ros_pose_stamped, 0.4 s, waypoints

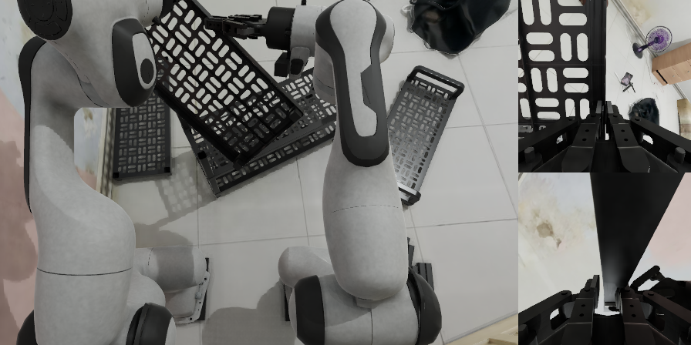R 450 46 695, 21 97 -11, -78 23 58, 17. L 480 107 741, 76 -24 -60, 32 -66 68, 4. Camera -50 -39 1190, 35 0 -94, 1 -100 1
right_pose: {position: {x: 0.4495, y: 0.0465, z: 0.6949}, orientation: {x: -0.270, y: 0.693, z: 0.559, w: 0.367}}
right_gripper: {position: 0.0171}
left_pose: {position: {x: 0.4800, y: 0.1074, z: 0.7407}, orientation: {x: 0.838, y: 0.310, z: 0.354, w: 0.275}}
left_gripper: {position: 0.0036}

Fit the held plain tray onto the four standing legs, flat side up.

right_pose: {position: {x: 0.4481, y: 0.0465, z: 0.6957}, orientation: {x: -0.271, y: 0.693, z: 0.559, w: 0.367}}
right_gripper: {position: 0.0001}
left_pose: {position: {x: 0.4796, y: 0.1075, z: 0.7417}, orientation: {x: 0.837, y: 0.312, z: 0.352, w: 0.279}}
left_gripper: {position: 0.0297}
